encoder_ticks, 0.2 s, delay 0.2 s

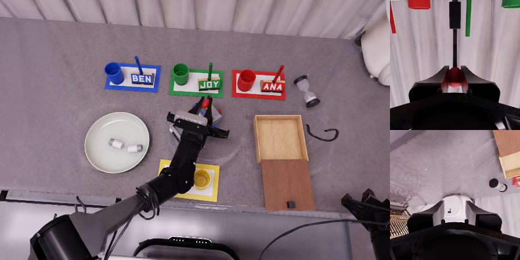R joints -34 48 -44 7 41 -9, 224 -430 192, 67 -38 -64, 49 87 0, 35. L joints -48 117 -75 -50 -43 38, 458 -43 160, 96 -27 -7, 27 96 -1, 16. Camera 152 -26 762, 35 1 -94, 5 -100 1
1661,2599,1543,2133,2518,1948,35,1500,3375,1197,1479,1554,2475,16

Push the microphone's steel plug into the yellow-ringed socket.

1661,2599,1543,2133,2518,1948,36,1500,3402,1210,1509,1528,2433,0
